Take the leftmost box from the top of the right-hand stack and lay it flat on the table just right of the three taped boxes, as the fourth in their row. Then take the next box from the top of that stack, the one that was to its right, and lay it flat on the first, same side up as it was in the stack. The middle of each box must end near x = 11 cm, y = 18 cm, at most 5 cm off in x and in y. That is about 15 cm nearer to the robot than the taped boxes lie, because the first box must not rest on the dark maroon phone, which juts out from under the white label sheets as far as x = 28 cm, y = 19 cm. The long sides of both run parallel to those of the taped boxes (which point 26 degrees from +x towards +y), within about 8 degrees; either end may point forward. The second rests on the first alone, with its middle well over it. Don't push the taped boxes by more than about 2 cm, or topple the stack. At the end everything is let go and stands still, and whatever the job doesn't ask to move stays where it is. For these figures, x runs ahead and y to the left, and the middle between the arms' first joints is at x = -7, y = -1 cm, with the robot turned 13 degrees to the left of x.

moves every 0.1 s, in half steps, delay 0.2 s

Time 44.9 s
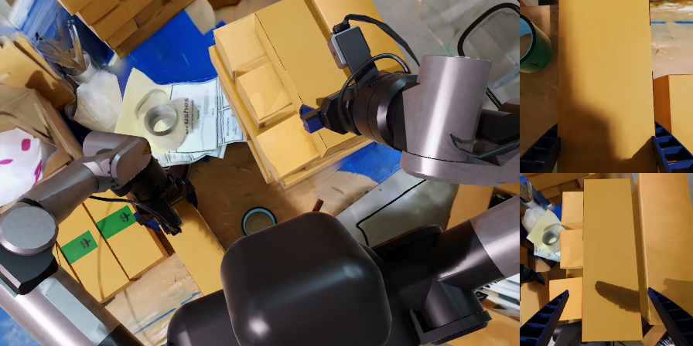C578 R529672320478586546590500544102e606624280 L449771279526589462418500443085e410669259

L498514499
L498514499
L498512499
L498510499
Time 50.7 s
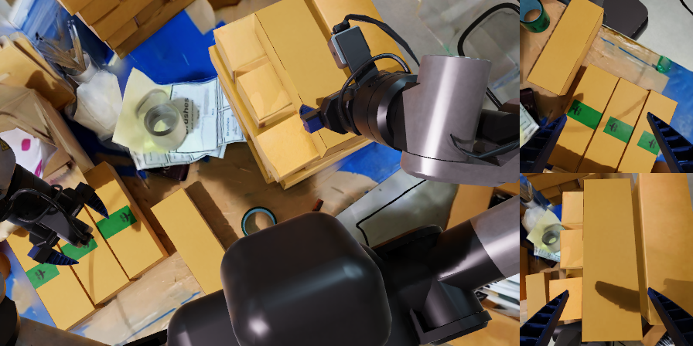C578 R529672320478586546590500544102e606624280 L410726264536589471457488410101e409628237

L485462495513478494500e501476458
L489470496511480493500e501482466
L493478496508486494500e502488475
L493488496505492497500e501492484
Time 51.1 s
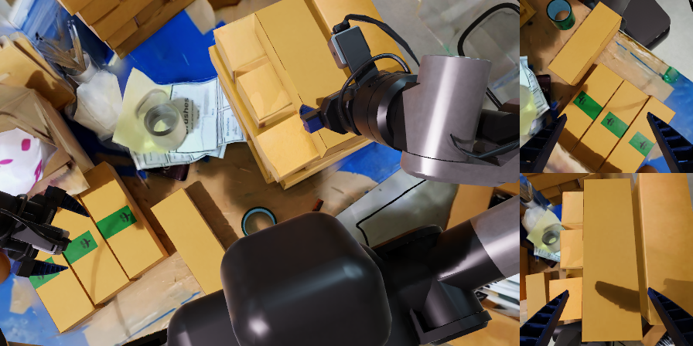C578 R529672320478586546590500544102e606624280 L408718264545588485473498404101e410623229

L498494499e501496492
L500498500
hold
hold
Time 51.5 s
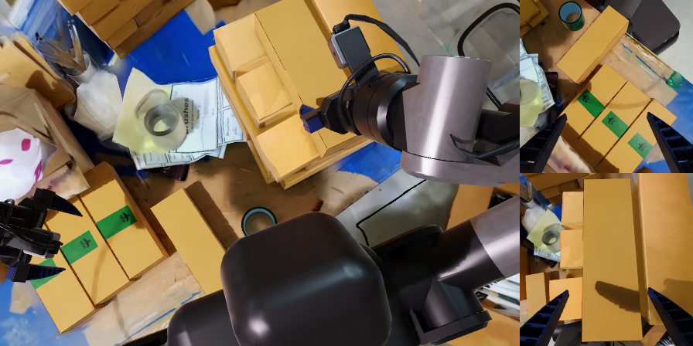C578 R529672320478586546590500544102e605624280 L407716263546588489477500403101e410622226

hold
R498516506495502496500
R494534513487502494500
R496540513487500494500
R496534511491502495500
R497526509
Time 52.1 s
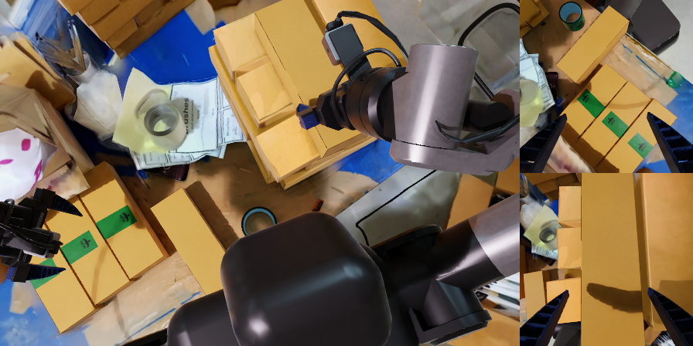C578 R528676322480589542590500544102e604623281 L407716263546588489477500403101e410622226

R497520508e496490492
R498520506e497488489
R497516503
R492516499
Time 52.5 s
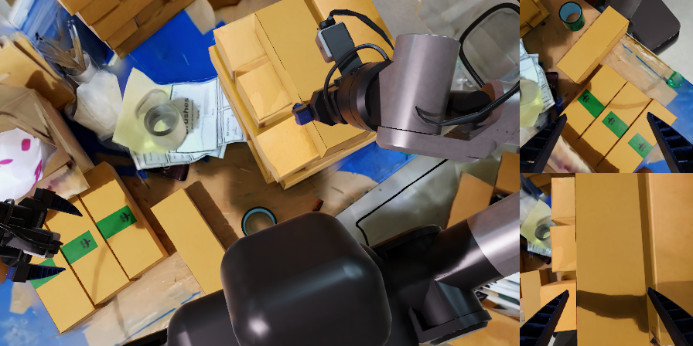C578 R527680324481590540590500543102e602621281 L407716263546588489477500403101e410622226

R487516500498502499500
R487520500498506499500
R489522503498506499500e479474487
R491520501498504499500e480472483
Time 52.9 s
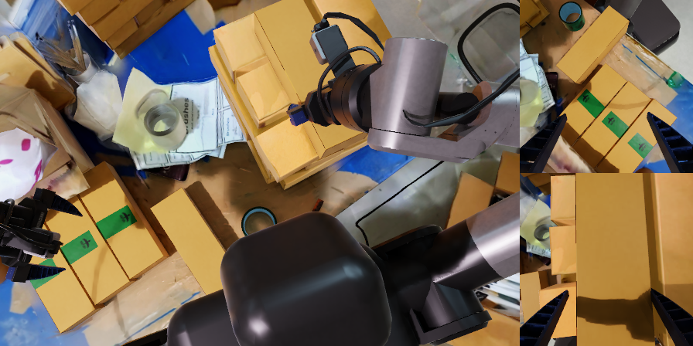C578 R524683324482590541591500541102e600619280 L407716263546588489477500403101e410622226

R498510499
R496508499500504500500
R494510500
R494514500500502500500
